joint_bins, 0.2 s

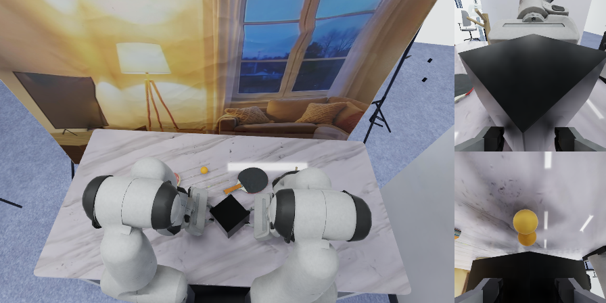R joints 8 8 -13 -160 81 117 60, 307 -106 114, 2 87 -50, -100 3 2, 43. L joints -7 9 0 -159 -88 121 -150, 313 54 110, -1 -86 -51, -100 0 1, 41. Camera -106 -9 1217, 57 1 -82, 5 -100 2

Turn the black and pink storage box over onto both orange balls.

127 146 129 135 135 126 116 138 128 142 127 133 122 128 138 131
